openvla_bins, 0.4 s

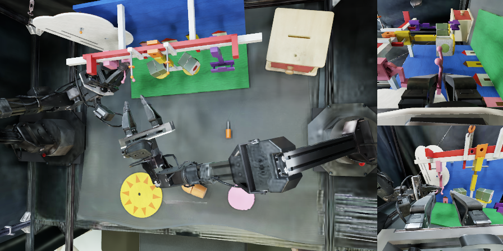R -143 -61 722, -34 -94 -5, 93 -32 -20, 40. L -177 -170 772, 89 -41 -20, 24 5 97, 4. Camera 875, -23 -5 -97

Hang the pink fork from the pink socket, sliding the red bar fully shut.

128 128 128 128 128 128 164 126 128 111 127 128 127 0
